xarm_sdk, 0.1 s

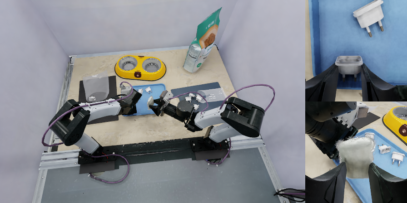R 213 -10 143, 59 80 -2, 81 -59 1, 34. L 249 123 22, 56 3 -83, 6 -100 0, 33. Camera -190 12 889, 49 -3 -87, -10 -99 -2
right.set_servo_cartesian([213.4, -10.0, 142.9, 150.5, -88.8, 83.1])
right.set_gripper_position(340)
left.set_servo_cartesian([248.8, 122.6, 21.9, -179.9, -34.0, 3.3])
left.set_gripper_position(332)

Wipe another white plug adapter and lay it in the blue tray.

right.set_gripper_position(0)
left.set_servo_cartesian([257.6, 121.2, 25.4, -179.4, -35.9, 3.4])
left.set_gripper_position(0)
